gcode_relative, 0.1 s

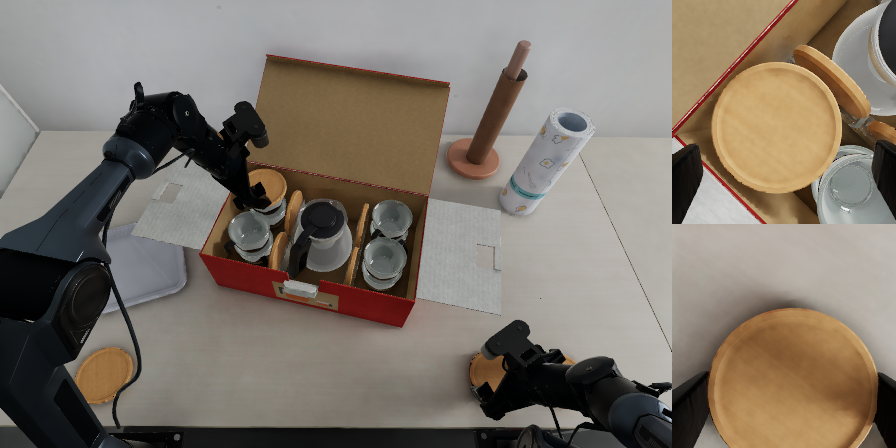R 133 -297 15, 27 16 -95, 52 -85 0, 93. L 446 146 173, 27 -31 -91, -86 -50 -8, 99. Camera 0 -1 718, 54 -1 -84, -1 -100 1

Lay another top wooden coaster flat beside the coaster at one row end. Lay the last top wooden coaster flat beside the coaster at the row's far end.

T1 G91 G1 X0.0 Y0.0 Z0.0 A0.0 B0.0 C0.0 S87.5
T2 G91 G1 X2.4 Y-0.6 Z-1.9 A0.0 B0.0 C0.0 S99.8
